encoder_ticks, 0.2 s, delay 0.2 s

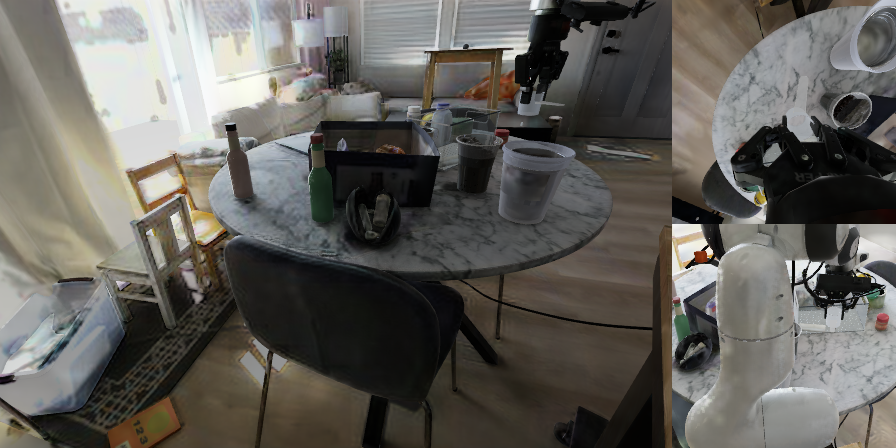R joints -10 9 -27 -123 6 131 -18, 449 -331 195, -1 0 -100, 40 91 0, 47. Camera 271 570 332, 58 -65 -49, -76 -64 -4
1931,2146,1745,652,2115,3538,1849,47

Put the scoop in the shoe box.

1992,2160,1769,677,2114,3530,2089,7
